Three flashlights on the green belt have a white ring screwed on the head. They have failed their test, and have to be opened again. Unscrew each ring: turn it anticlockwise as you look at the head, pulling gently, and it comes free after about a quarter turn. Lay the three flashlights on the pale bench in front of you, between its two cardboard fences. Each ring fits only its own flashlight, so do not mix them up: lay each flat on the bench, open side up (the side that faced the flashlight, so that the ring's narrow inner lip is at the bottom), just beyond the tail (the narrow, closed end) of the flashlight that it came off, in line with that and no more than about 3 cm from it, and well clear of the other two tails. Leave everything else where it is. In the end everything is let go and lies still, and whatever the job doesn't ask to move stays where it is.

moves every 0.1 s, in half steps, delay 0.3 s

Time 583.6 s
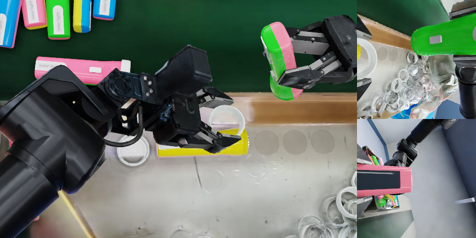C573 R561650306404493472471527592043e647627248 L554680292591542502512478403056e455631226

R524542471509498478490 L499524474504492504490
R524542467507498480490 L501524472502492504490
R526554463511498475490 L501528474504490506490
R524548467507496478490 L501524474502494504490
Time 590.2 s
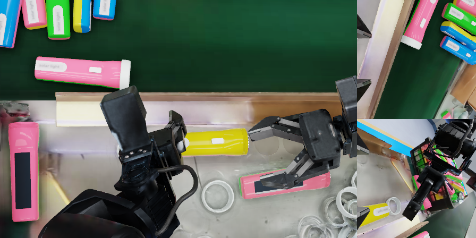C573 R563684279411539477491535593073e659624231 L525696297511576564589464528058e487640186

R467482510489508517500 L464496542488464493500
R467482510489508517500 L466498540488464491500e516512547
R469482510489506517500 L462500540488464491500e501510552
R471482511489506517500 L464504538486466493500
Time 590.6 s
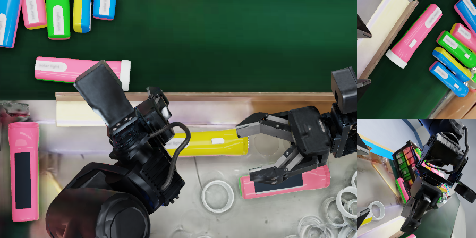C573 R556680281406525478490542590073e654628231 L517695304498582557577465553058e493642193

R469480510489506519500 L466504538486464493500
R471480511489506519500e464522490 L466502538488464493500e499506558
R471482511489506517500 L466504536488466493500e489504560
R471482511487508517500 L468508534486466495500
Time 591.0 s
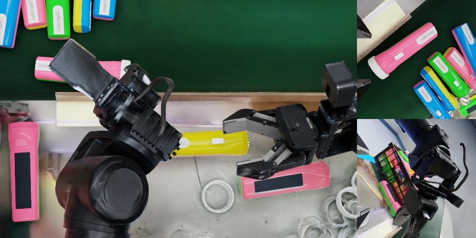C573 R550677282402511481488548587073e648632230 L509696311490588546558468575058e496644203

R474482509487508517500 L470508532486466495500
R484490505493504512500 L487504521494480496500e484498539
R488490505495504510500 L485504519494482496500e482498533
R488488507493504512500 L481510513490480497500
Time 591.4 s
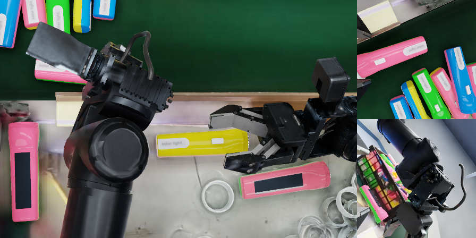C573 R544673284401497485485554583073e642636229 L502698317483593533535474590058e496645214

R486486505493504512500 L483506519494480496500
R492492506496504506500 L491504514496488498500e483496525
R494492506498502506500 L492504508496490498500e473496525
R494492506498502506500 L489504509496490500500
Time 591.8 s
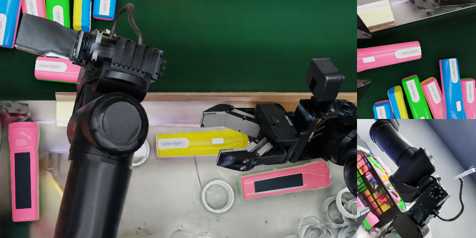C573 R541671285401488488483557580073e639638228 L498700320482595525521479595058e495644221

R492492506498502506500 L492506508496488498500
R494492506498504506500 L492506508494488498500e485494525
R494492506496504508500 L490506507494486498500e474492529
R494492504496502506500 L487504509496490502500
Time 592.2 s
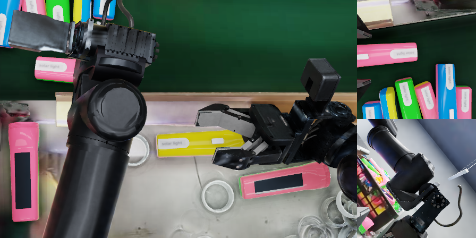C573 R540670285402484489482558579073e636638228 L496701322481596521512481597058e492643226

R498496504 L498502506
R500498504
R502498504
R502496504
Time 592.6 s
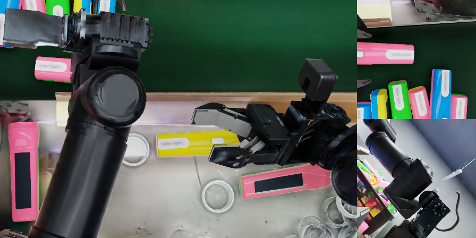C573 R538669285402480491481560578073e635639228 L494702323481597516504485599058e490642230

R502498504
R502498504
hold
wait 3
L484524501492502500500
